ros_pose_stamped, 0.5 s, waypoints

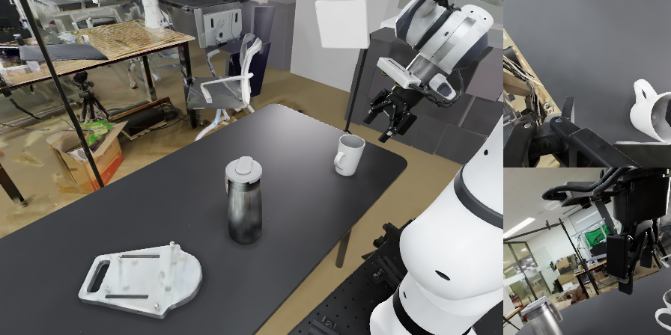R 344 -316 234, 26 40 -88, 87 -49 3, 88. Camera 5 398 687, 60 -49 -63, -63 -78 0
pose: {position: {x: 0.3442, y: -0.3159, z: 0.2344}, orientation: {x: -0.835, y: -0.491, z: -0.222, w: 0.111}}
gripper: {position: 0.0876}

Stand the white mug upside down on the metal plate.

pose: {position: {x: 0.3638, y: -0.4472, z: 0.1549}, orientation: {x: -0.834, y: -0.301, z: -0.434, w: 0.159}}
gripper: {position: 0.0872}
